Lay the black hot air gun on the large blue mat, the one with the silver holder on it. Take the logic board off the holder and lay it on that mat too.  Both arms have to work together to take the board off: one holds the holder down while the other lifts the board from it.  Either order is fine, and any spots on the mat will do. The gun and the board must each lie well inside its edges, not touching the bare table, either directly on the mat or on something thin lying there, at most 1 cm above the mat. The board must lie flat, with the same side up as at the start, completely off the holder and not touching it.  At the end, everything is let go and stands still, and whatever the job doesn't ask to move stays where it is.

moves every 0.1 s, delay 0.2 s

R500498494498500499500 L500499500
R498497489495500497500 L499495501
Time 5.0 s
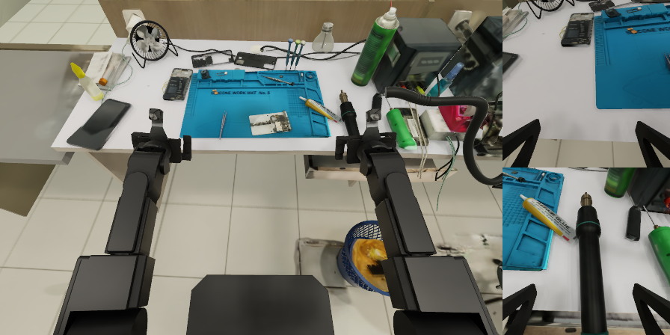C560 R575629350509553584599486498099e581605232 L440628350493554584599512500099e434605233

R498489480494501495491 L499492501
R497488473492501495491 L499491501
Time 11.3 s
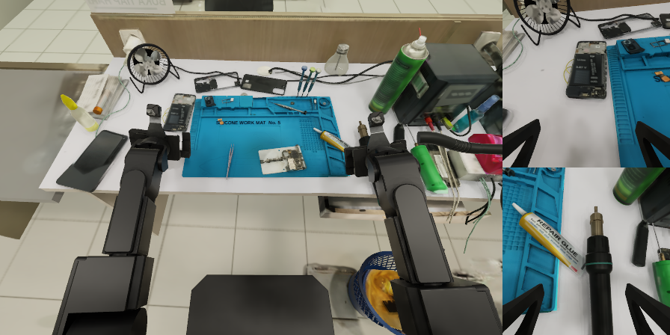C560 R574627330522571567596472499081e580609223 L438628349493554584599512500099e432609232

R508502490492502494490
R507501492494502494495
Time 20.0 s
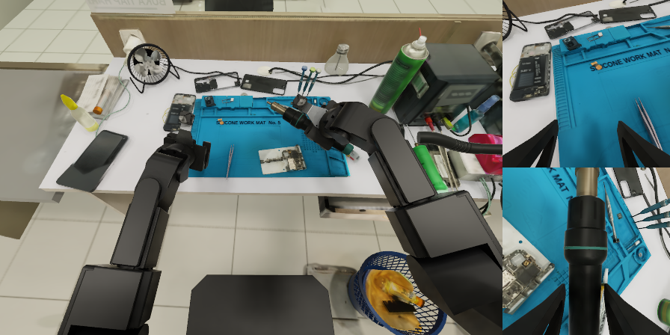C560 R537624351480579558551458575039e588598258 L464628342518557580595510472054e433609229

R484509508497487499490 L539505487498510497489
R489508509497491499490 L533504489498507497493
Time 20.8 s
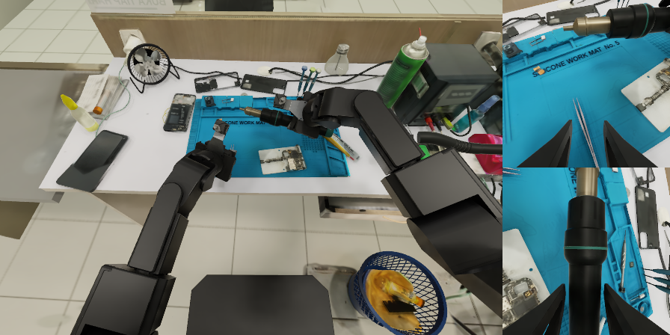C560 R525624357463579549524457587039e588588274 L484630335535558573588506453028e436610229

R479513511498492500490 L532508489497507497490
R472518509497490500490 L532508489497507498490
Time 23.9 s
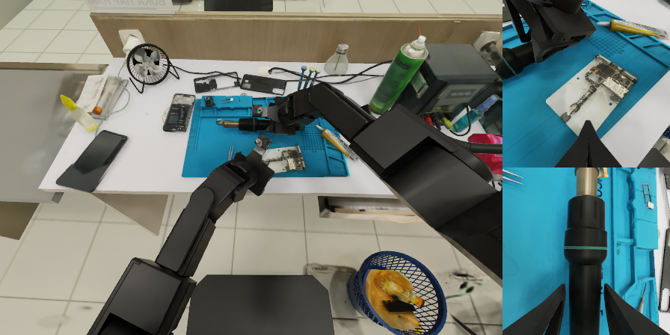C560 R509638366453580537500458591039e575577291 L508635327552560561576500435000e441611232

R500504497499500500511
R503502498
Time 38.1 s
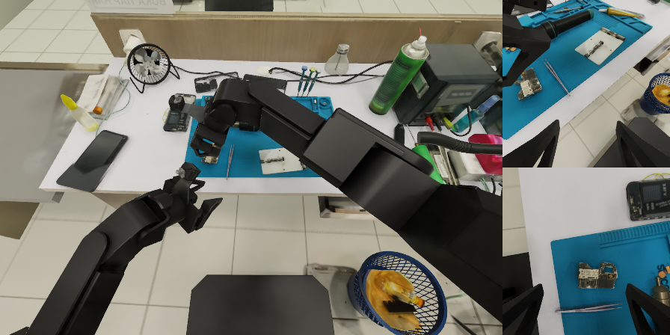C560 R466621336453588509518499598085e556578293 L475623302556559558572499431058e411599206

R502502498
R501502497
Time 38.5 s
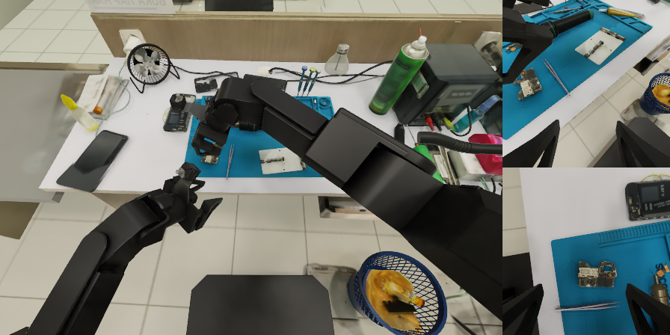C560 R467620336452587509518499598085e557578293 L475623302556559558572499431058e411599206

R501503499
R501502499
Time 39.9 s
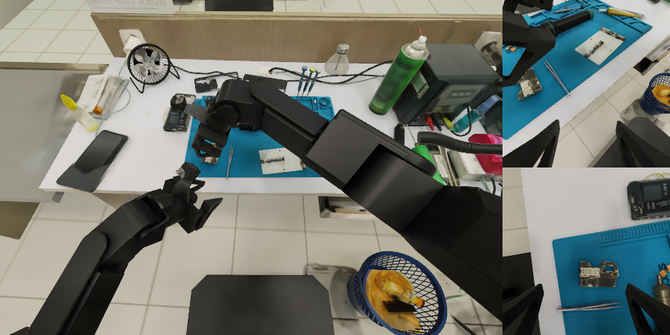C560 R467621336452587509518500598085e557579293 L475623302556559558572499431058e411599206

hold
hold
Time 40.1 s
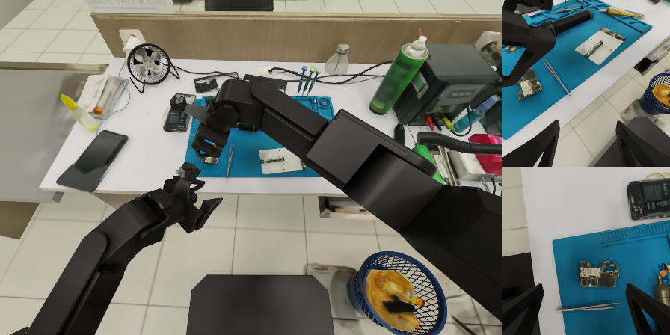C560 R467621336452587509518500598085e557579293 L475623302556559558572499431058e411599206

done
